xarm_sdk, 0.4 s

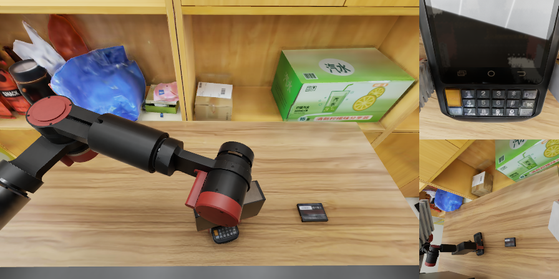R 273 -688 556, 67 54 -51, 1 -70 -72, 70. L 271 -38 33, 0 0 -100, 25 -97 0, 69. Base. Head 0 50. Camera 108 -2 559, 64 0 -76, 0 -100 0
right.set_servo_cartesian([273.0, -687.8, 555.6, -125.7, -28.3, -32.4])
right.set_gripper_position(850)
left.set_servo_cartesian([270.7, -37.9, 32.7, -179.7, 0.1, 14.4])
left.set_gripper_position(843)
base.move(0.0, 0.0, 0.0)
head.move(0.0, 49.8)

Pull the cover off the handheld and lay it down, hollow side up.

left.set_servo_cartesian([273.7, -37.1, 32.0, -179.8, 0.1, 14.3])
left.set_gripper_position(850)
head.move(0.0, 49.7)
